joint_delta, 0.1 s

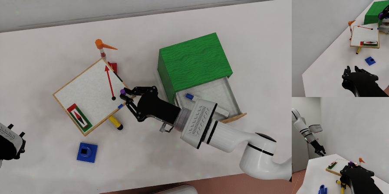R joints 8 98 42 95 12 12 -162, 370 16 245, 64 76 -13, 76 -64 -2, 10. L joints -32 -35 145 129 137 39 -210, 341 294 231, 52 -8 -85, -70 -62 -36, 25. Camera 171 13 935, 25 -6 -97, -23 -97 0

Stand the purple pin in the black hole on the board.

R500548502445484551478490
